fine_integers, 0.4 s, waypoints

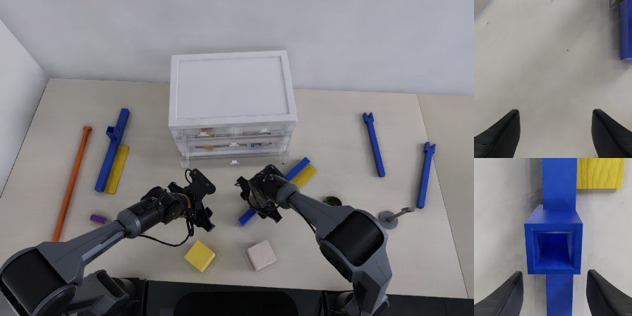R 263 -52 38, 3 3 -100, -70 -71 -4, 48. L 234 107 102, 26 -24 -94, -69 -73 0, 54. Camera 10 -6 937, 41 2 -91, 5 -100 0
26350,-5227,3801,-28701,11732,-195,4783,23389,10655,10167,27578,-10998,5026,5405

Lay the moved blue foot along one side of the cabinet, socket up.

25330,-7329,8590,-29166,11737,-5,4784,23588,7399,9956,27549,-10992,5004,5484
